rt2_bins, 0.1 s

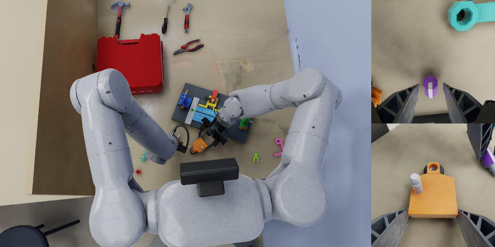R 250 -56 14, -36 53 -77, 84 55 -1, 52. L 274 64 22, 29 -21 -93, 57 82 0, 30. Camera 22 50 1057, 30 -3 -95, -10 -99 0

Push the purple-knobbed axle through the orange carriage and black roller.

0 128 128 128 128 128 128 221 128 128 129 121 119 128 157
